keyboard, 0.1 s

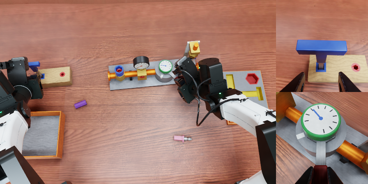R 127 834 349, -45 72 53, 75 -1 66, 15. L -364 770 341, -7 62 78, 100 0 9, 38. Camera 896, -2 94 35, 100 2 0

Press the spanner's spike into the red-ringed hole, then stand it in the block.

R> x15
